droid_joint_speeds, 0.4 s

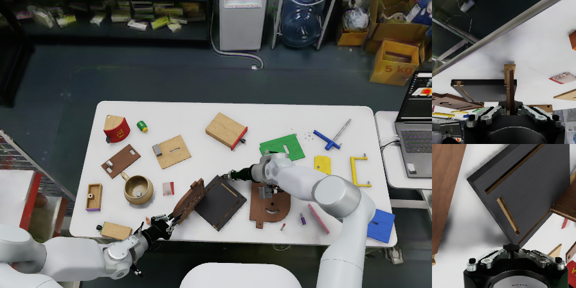R joints -158 -73 67 56 -37 15 25, 592 5 9, 20 68 -71, -31 73 61, 0. L joints 159 31 -62 -108 111 30 22, 424 150 68, 66 -56 -50, 65 76 0, 12. Camera 48 -13 1338, 46 3 -89, 3 -100 -2

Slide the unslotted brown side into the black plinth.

[0.00, 0.00, 0.00, 0.00, 0.00, 0.00, 0.00, 1.00, 0.02, 0.22, -0.13, 0.10, -0.19, -0.07, 0.01, 1.00]
